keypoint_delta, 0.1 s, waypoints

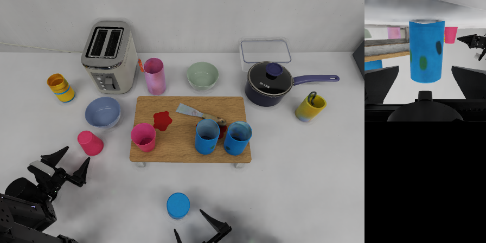R 13 714 53, -57 10 82, -82 0 -57, 87. L -369 732 267, 43 14 89, -90 -1 43, 87. Camera 789, -1 88 47, 100 1 0

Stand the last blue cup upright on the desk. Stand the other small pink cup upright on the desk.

R502503500503497503496500497 L503504498494500502503497499
